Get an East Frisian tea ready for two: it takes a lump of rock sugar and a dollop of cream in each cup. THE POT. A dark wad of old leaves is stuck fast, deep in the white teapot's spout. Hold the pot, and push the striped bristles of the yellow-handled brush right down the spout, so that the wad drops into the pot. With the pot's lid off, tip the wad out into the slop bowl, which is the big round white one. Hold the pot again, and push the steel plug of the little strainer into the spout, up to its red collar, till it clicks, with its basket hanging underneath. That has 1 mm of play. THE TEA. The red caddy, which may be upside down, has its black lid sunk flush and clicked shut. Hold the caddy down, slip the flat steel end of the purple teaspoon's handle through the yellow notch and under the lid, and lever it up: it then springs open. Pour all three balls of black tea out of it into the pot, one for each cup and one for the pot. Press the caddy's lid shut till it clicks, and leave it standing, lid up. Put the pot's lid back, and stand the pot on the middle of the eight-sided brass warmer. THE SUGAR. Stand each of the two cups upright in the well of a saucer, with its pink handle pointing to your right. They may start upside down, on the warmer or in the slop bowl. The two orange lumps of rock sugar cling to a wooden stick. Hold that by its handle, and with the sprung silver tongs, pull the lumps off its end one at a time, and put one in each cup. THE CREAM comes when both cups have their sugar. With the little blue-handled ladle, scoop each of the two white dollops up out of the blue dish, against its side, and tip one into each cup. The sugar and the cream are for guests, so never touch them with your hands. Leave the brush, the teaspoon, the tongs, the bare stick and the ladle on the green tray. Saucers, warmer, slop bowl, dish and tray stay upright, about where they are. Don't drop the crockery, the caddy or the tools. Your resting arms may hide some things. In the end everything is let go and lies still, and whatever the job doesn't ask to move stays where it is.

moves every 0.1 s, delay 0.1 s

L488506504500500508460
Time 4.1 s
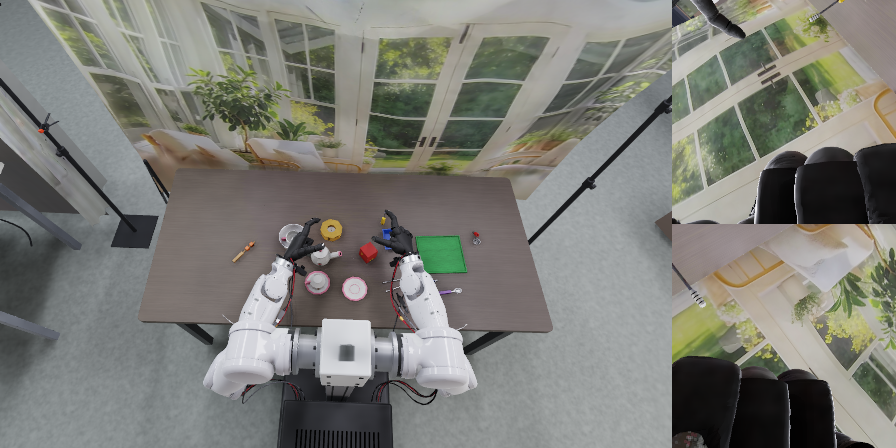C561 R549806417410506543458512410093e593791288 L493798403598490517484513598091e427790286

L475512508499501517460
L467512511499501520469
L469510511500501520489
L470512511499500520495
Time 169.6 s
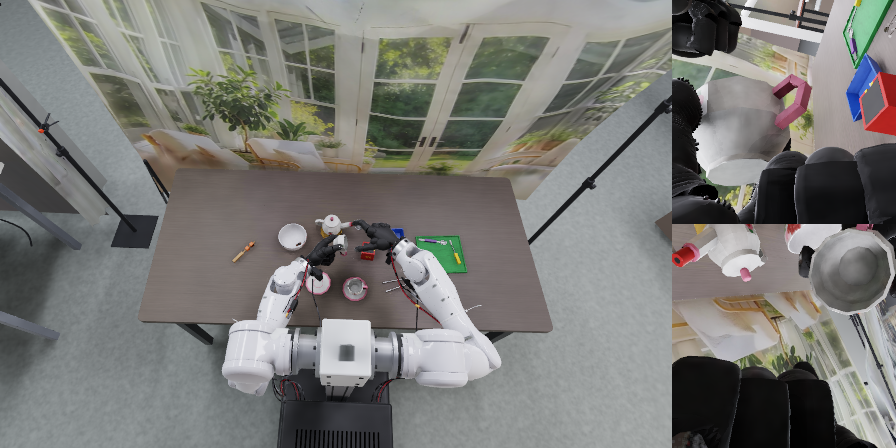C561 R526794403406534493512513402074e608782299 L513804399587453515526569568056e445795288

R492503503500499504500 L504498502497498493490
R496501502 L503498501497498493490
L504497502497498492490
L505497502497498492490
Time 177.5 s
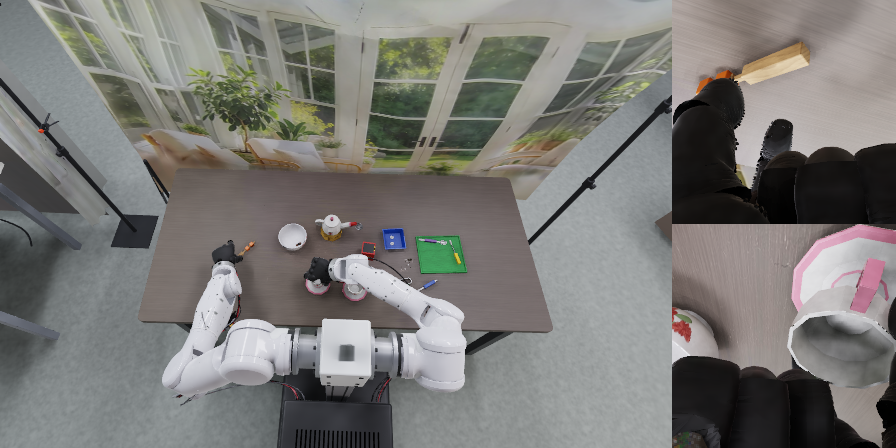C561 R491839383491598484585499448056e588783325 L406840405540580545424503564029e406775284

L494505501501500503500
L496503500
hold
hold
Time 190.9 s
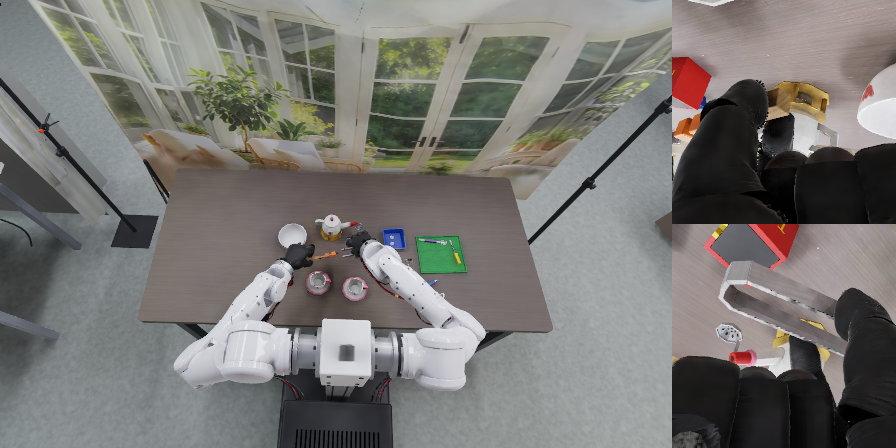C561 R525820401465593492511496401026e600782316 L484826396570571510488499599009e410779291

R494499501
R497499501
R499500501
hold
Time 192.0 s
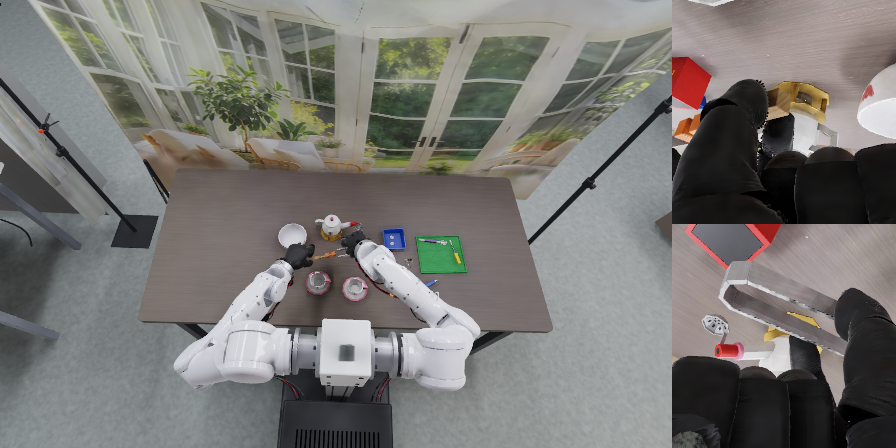C561 R521820402465593492512496401026e597783318 L484826396570571510488499599009e410779291

R493501499
R491502498
R493502499
R493502498
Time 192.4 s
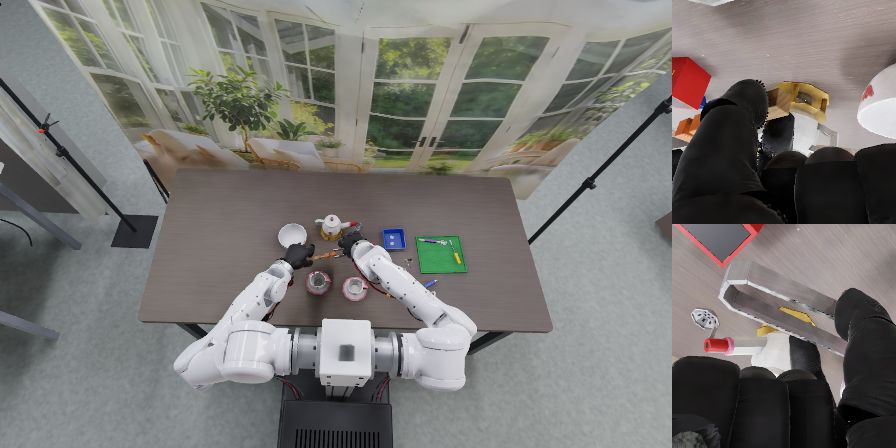C561 R518820401466594492512496401026e595783318 L484826396570571510488499599009e410779291

R493501499
R494501499
R497501500500500500474
R500501500500500500474
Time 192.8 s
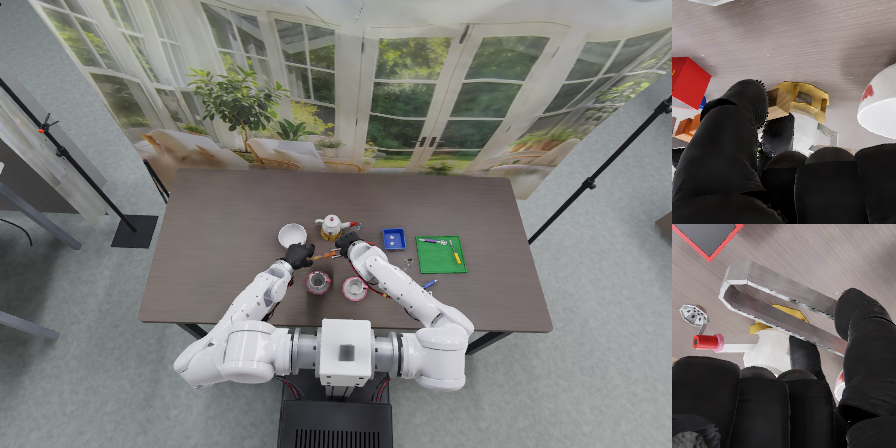C561 R515821401466594492512496401020e594784319 L484826396570571510488499599009e410779291

R501500500500500500483
R501500500500500500483
R501500500500500500483
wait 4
R505500500
R509499501
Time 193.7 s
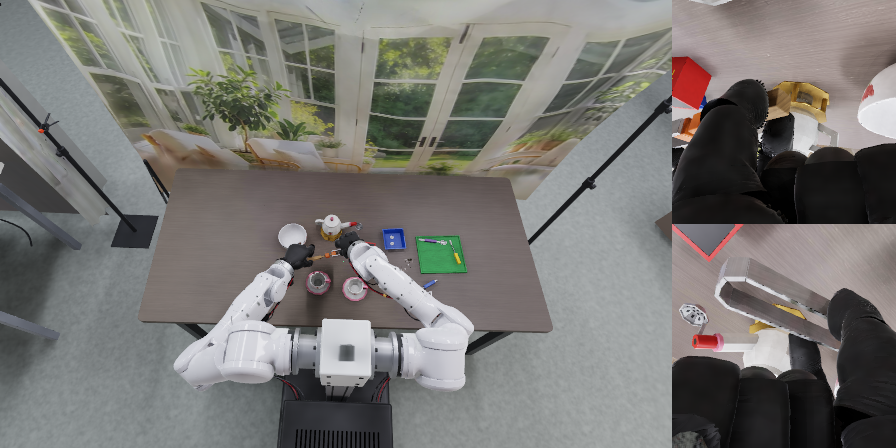C561 R516821401465593492513497401020e594783319 L484826396570570510488499599009e410779291

R515498502
R519497504 L498501500
R520497505 L498502500
R517497503 L499501500
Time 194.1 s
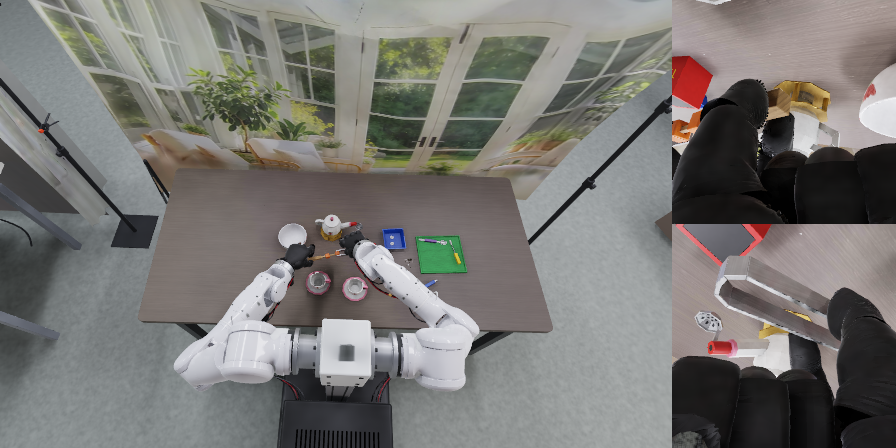C561 R521820402465593492513496401020e598782318 L484826396570570510488498599009e410779291

R514501493501498495490
R514505484502497490490
R512509473502495486490
R511511467502495484490
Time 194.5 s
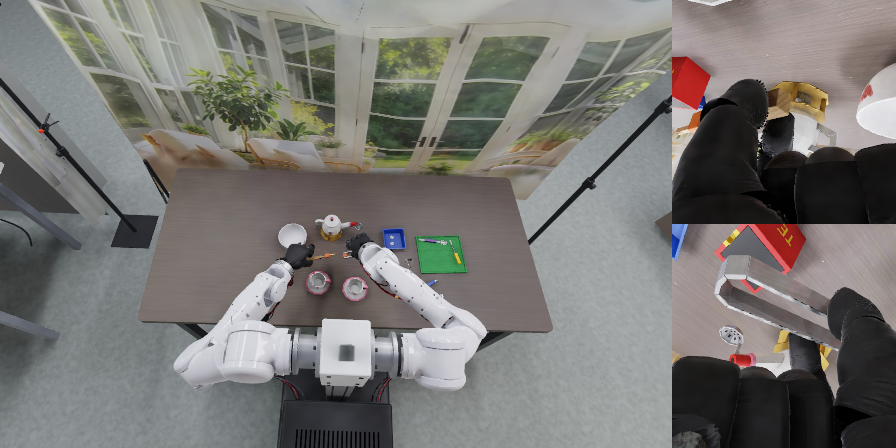C561 R527820398475597494514497401020e602781316 L484827396570571510488499599009e410779291

R505508477500496490490
R504508479500496491490
R508507480502497488490
R506509477501496489490
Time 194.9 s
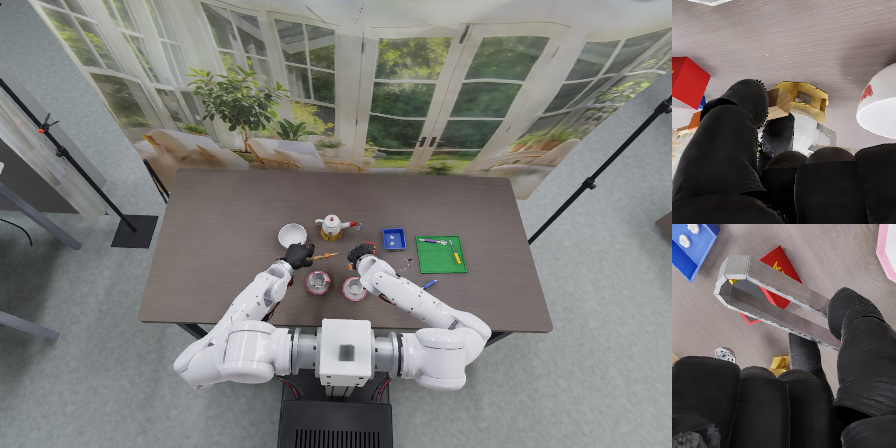C561 R532824388496600495519496402020e605780313 L484827396570571510488499599009e410779291

R502505486500497494490
R503504488500498495490
R503504489501498494490
R502505488500498495490
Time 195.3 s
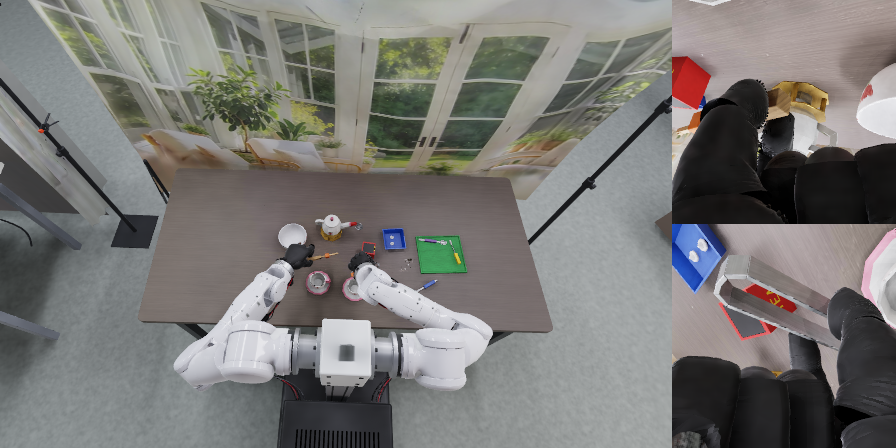C561 R533825383504600496522496402020e606780312 L484826396570571510488498599009e410779291

R502504490500498496490
R503503492500499496490
R502503492500499496490
R501503492500498496490
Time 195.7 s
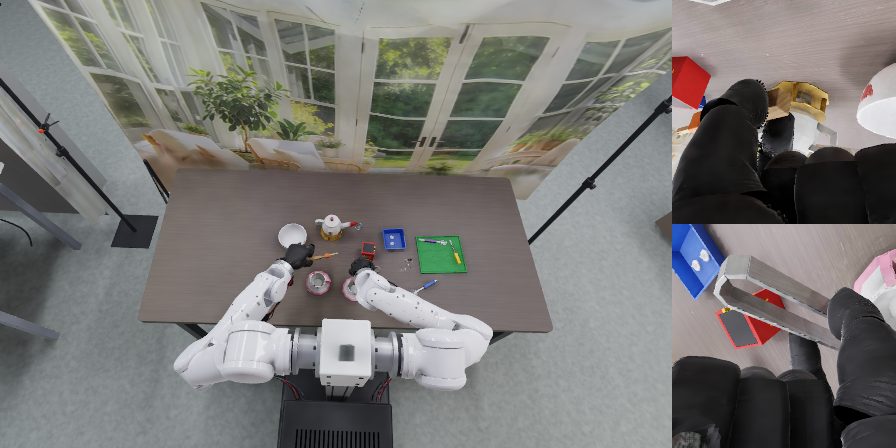C561 R535827380510599497523495403020e606780312 L484826396570571510488498599009e410779291

R501503491500498496490
R501502494
R500501497
hold
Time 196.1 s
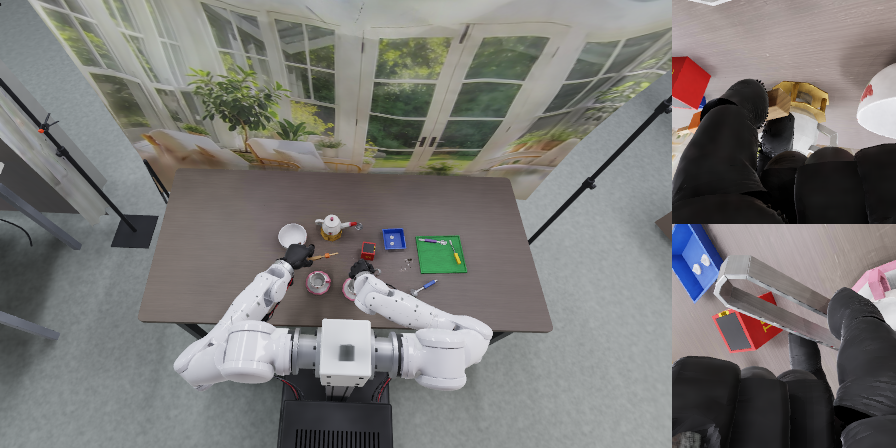C561 R535827378514599497524494403020e606780311 L484826396570571510488498599009e410779291

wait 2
R498510499
R496519498
R494523497
R494521497
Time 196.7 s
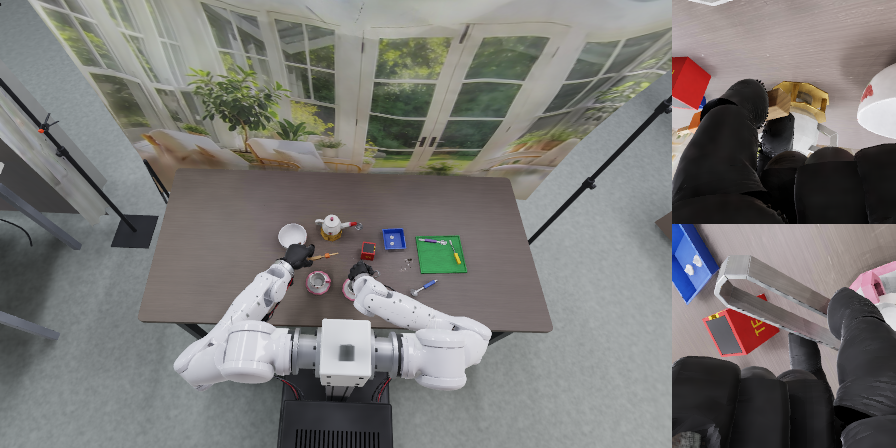C561 R534832377514599498525494403020e605781311 L484826396570571510488499599009e410779291

R496515498
R497509498
R498503500500500500514
R498501500500500500510
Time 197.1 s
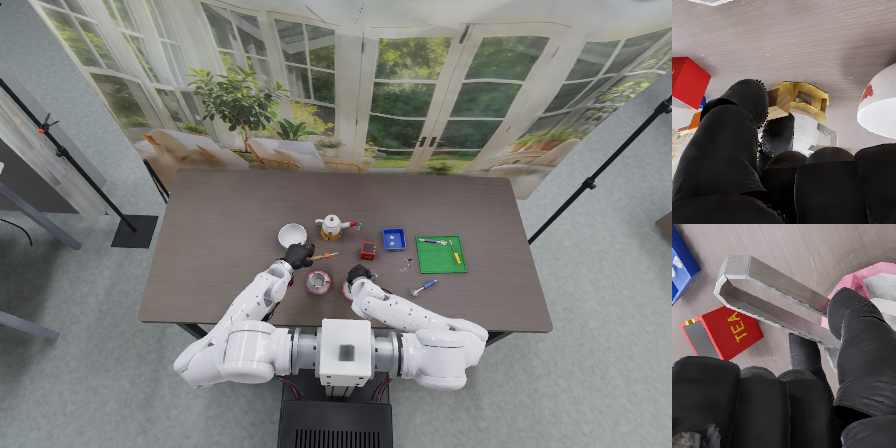C561 R533837377514599497524494403020e604782310 L484826396570571510488499599009e410779291

R499500501500500501508
R499500501
hold
hold
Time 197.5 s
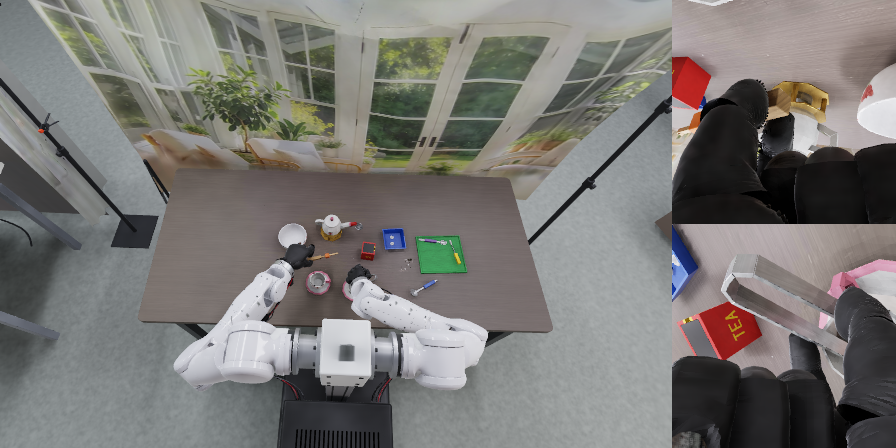C561 R533837377514599497525494403025e604782310 L484826396570571510488499599009e410779291

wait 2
R502492500
R504484500
R505478501
R505477501
R497481515500502507500
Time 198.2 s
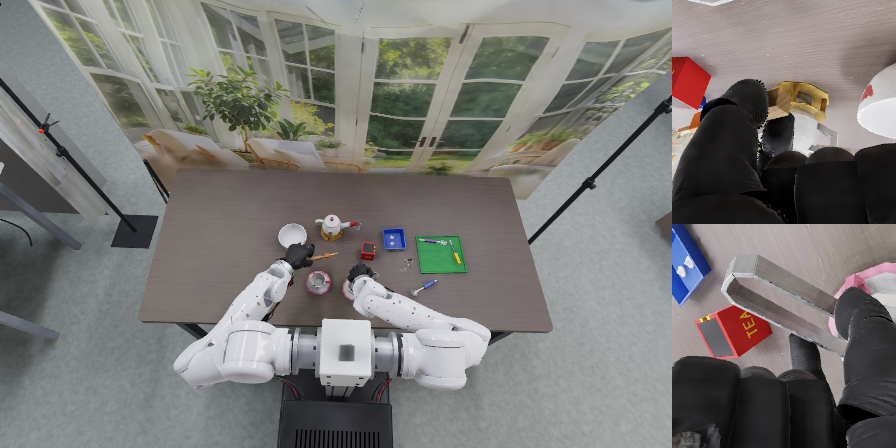C561 R534831376514599496524493403025e605781310 L484826396570571510488499599009e410779291

R490484528499504514500
R494489524500504510500
R494490524500504510500
R489490528498505514500
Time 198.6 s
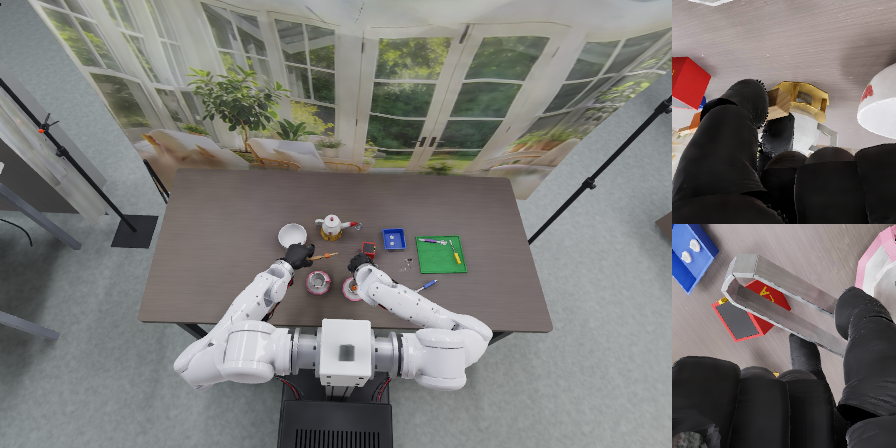C561 R532826384499600494521495402025e605780312 L484826396570571510488499599009e410779291

R494489524499505510500
R493489524499504510500
R489490527498504514500
R494490524500504510500
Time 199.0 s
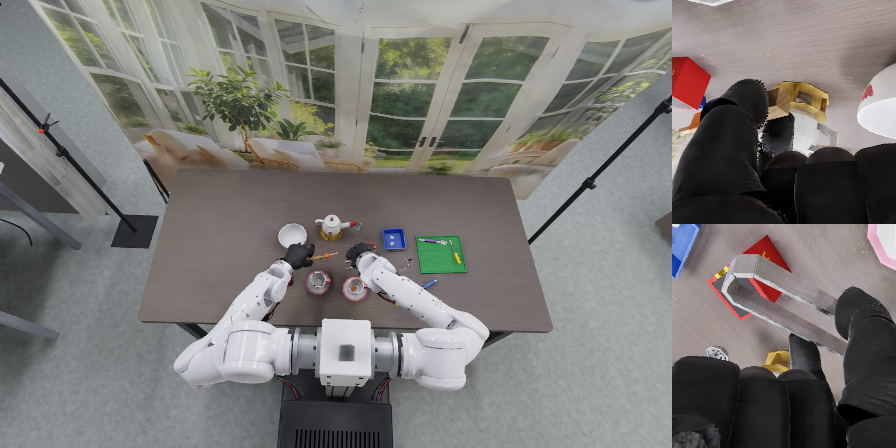C561 R528823393481598492517495402025e603781314 L484826396570571510488499599009e410779291

R493493518500503508500
R487495515499502508500
R488495515499502507500
R493496509500501504500
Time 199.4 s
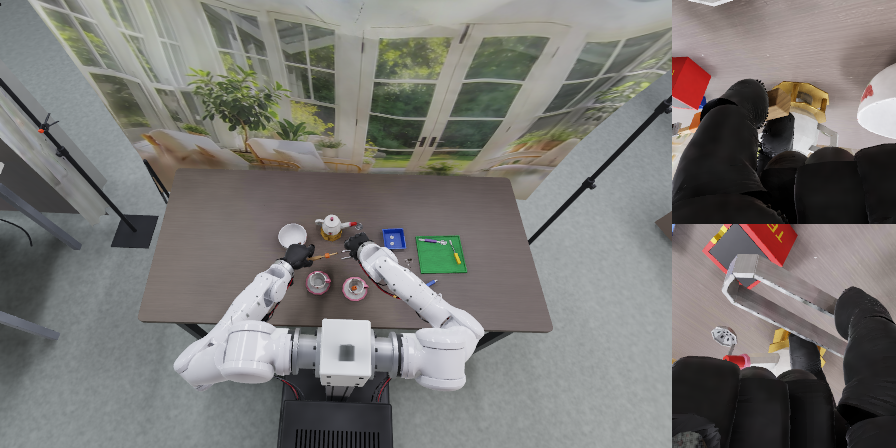C561 R524821400469595492513496401025e600782316 L484826396570571510488499599009e410779291

R493499503
R490500499
R489501498
R491501499
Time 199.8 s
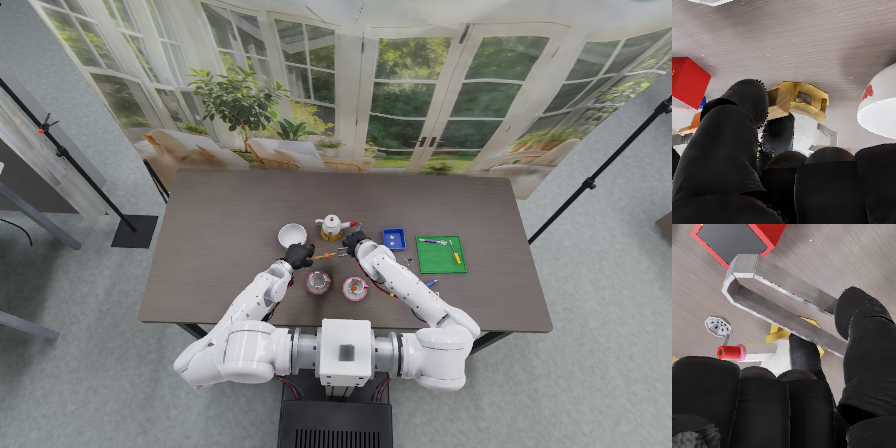C561 R522820402466594492512496401025e597783317 L484826396570571510488499599009e410779291

R492501499
R491501499
R491501498
R494501499
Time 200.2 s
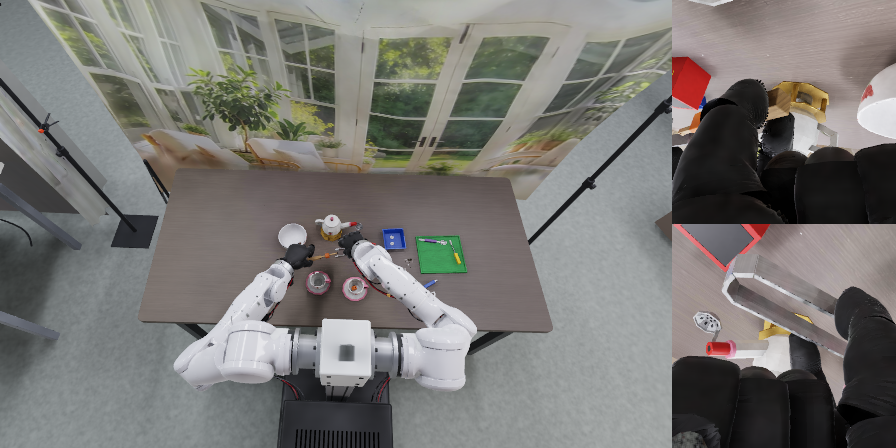C561 R519821401466594492512496401025e595783318 L484826396570571510488499599009e410779291

R497500499
hold
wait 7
R494500500501498499500
R489500499502495498500
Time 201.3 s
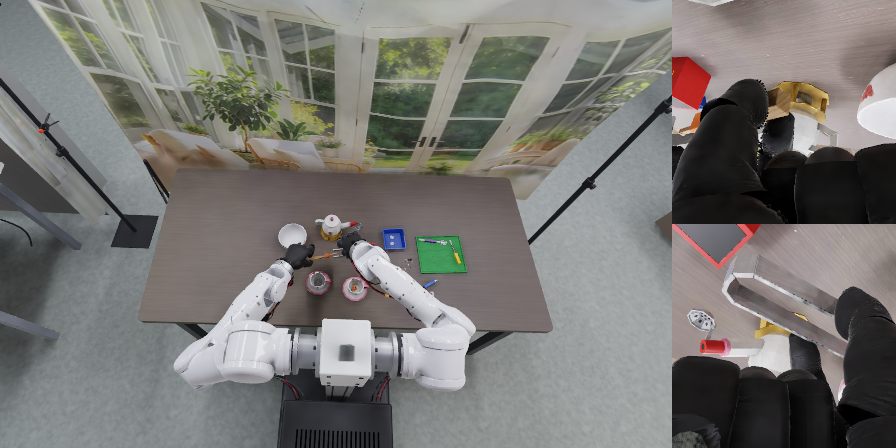C561 R517821401467594492513496401025e594783319 L484827396570571510488499599009e410779291

R491501499501496498500
R493501499
R492502499
R491502499
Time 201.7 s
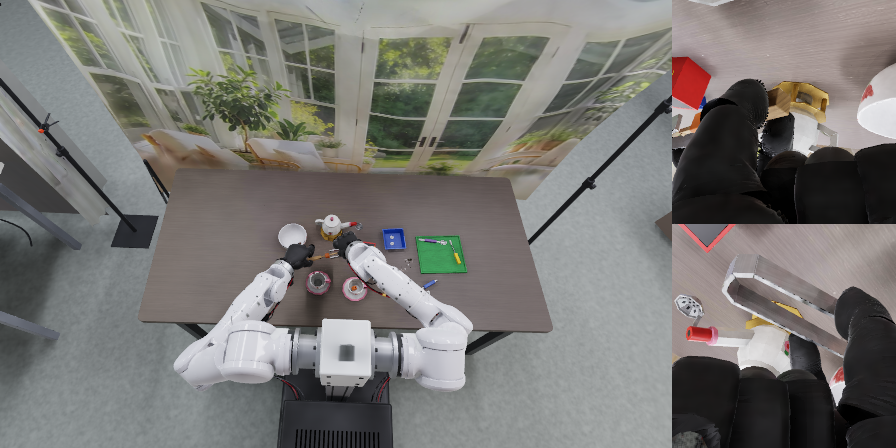C561 R513821401469595493516498401025e593784320 L484827396570571510488499599009e410779291

R496502499
R497502499
R495502499
R493503499
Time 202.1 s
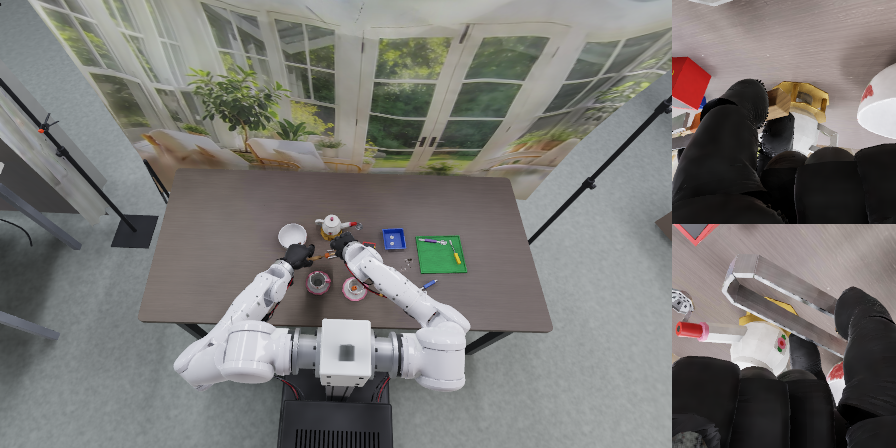C561 R511821400469595493516498401025e591784320 L484827396570571510488499599009e410779291

R494502499
R497502500500500500474
R499501500500500500474
R500501500500500500483
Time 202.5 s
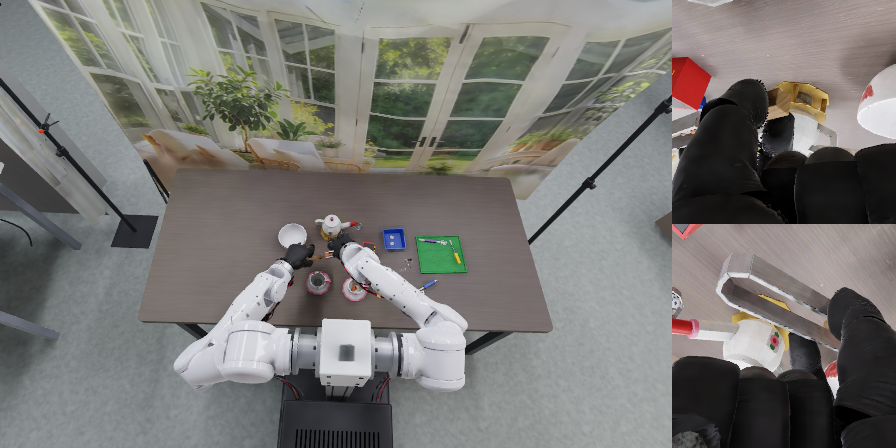C561 R509822400469595492516498401020e590785321 L484827396570571510488499599009e410779291

R500501500500500500483
R500501500500500500483
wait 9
R505499501
R511498501
R518496503
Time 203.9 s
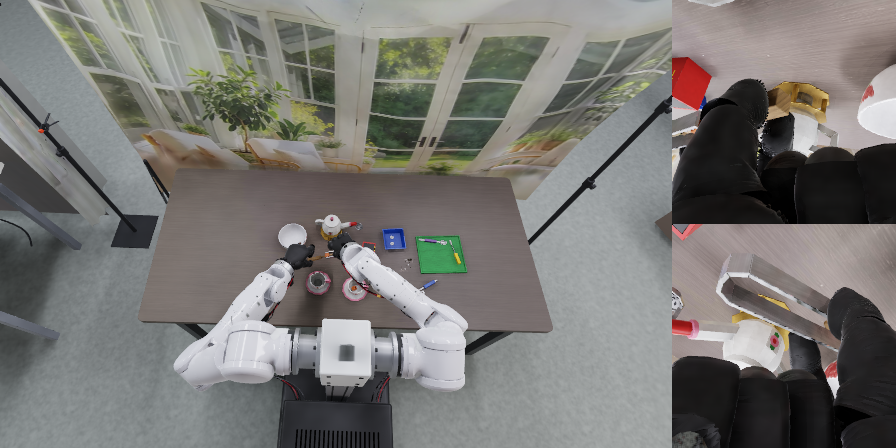C561 R510822400469595492517497401020e591784320 L485826396570570509488499599009e410779291

R524495505 L498501501
R525495506 L481500503
R522495506 L467498503
R518495504 L460497504
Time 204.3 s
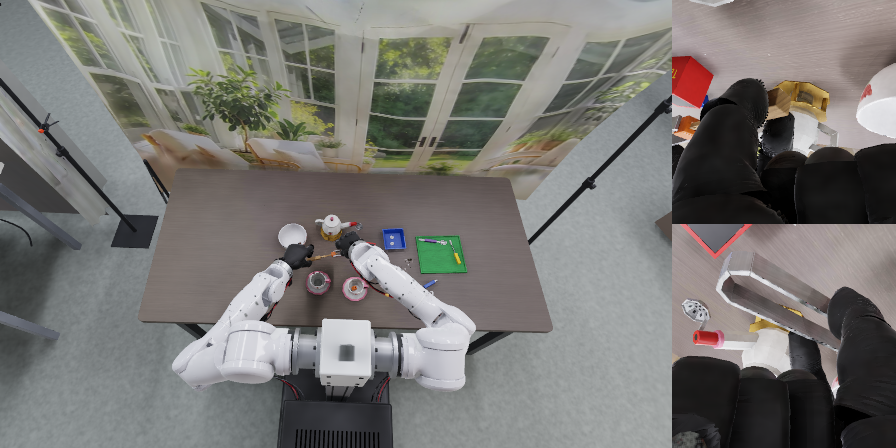C561 R517820401469595492517497401019e595783319 L481826396571570509489499599009e408778291

R516496504 L463493507
R511496502 L467488510
R509497502 L467484512
R507497502 L477490508
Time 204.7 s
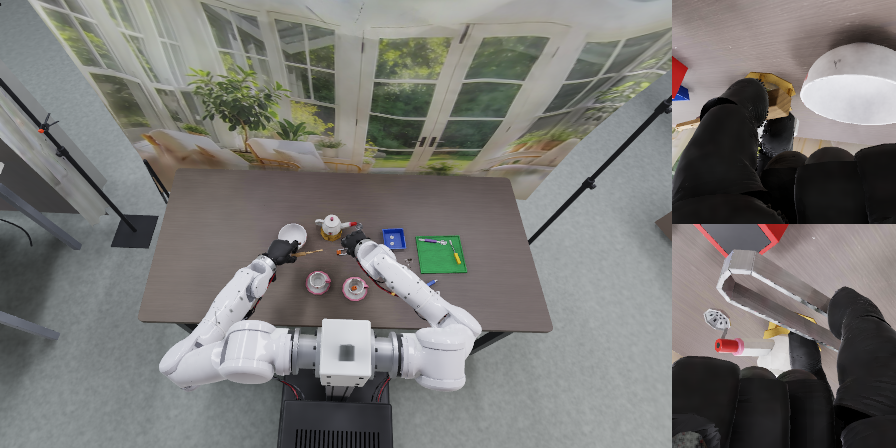C561 R522819402469595492516497401019e598782318 L467822399571570509488499599009e402772290

R499499497501497497490 L477490509
R491502493501495494490 L474487509
R486503490501494493490 L466483513
R489500494501496496490 L477488509
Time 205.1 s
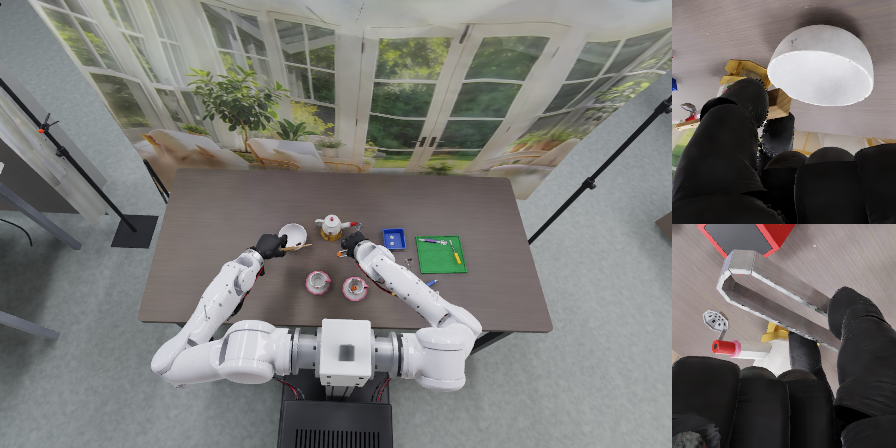C561 R521820400475596492520497402019e598781319 L457817403571570509488499599009e399768291

R483503490501494493490 L490495505
R475506484502491489490
R473506483501491491490
R475506485502492490490
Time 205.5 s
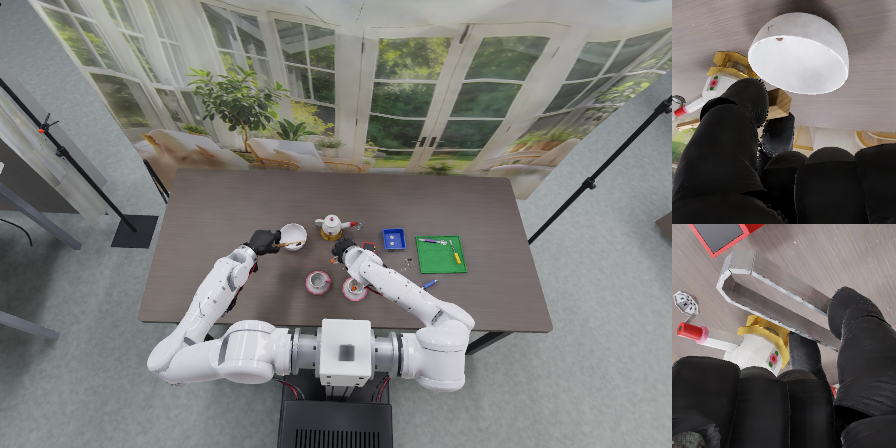C561 R513823394488599491530495405019e592782322 L453815405570571510488498599009e398766291

R476506486502492489490
R474506484501492491490
R486502492501495495490
R489502494501496495490
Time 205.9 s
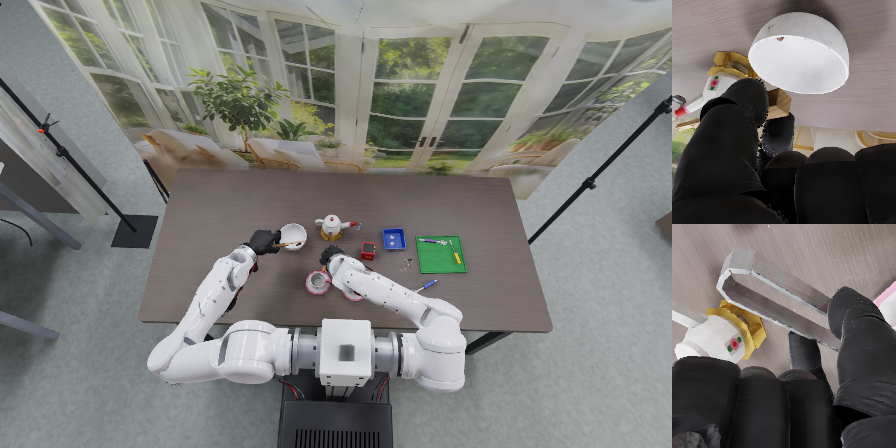C561 R505825390500600493537493407019e586783325 L453815405570571510488498599009e398766291

R490503494501496494490
R487503492501496495490
R491502495501497496490
R492501496501497497490
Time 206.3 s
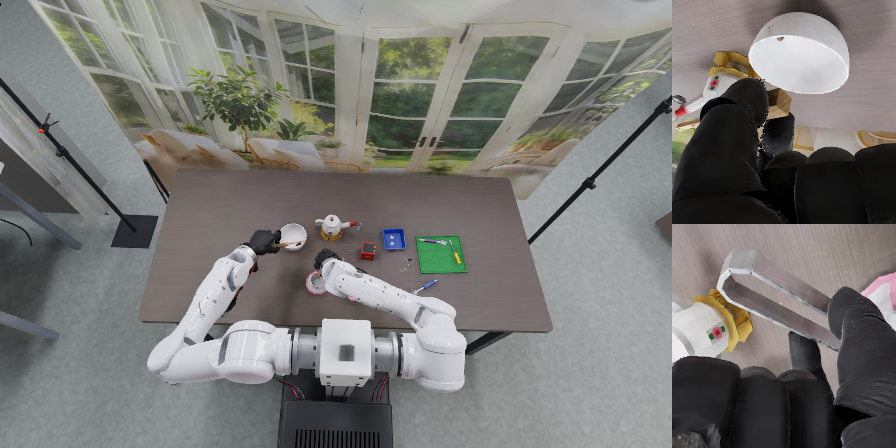C561 R501827387508600494541491409019e582783327 L453815405570571510488498599009e398766291

R494500497501498497490
R494500497500498497490
R494501497500498497490
R494501497501498497490
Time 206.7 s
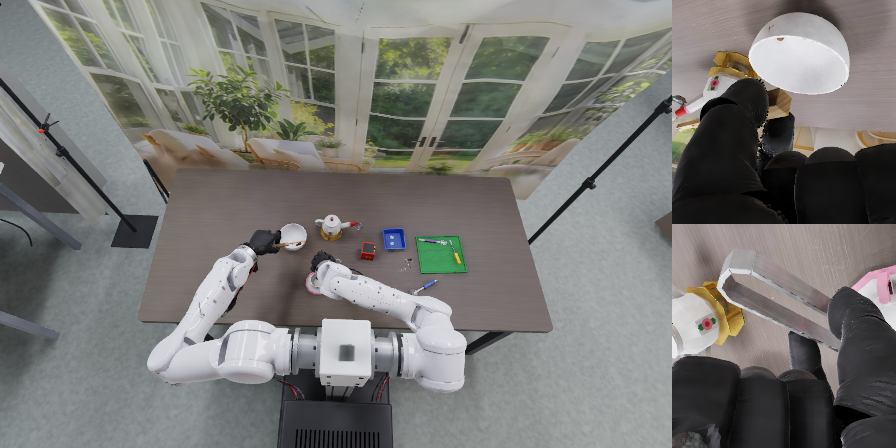C561 R498828385512599495543490410019e579784328 L453815405570571510488499599009e398766291

R496500498
hold
R501499502
R501499502
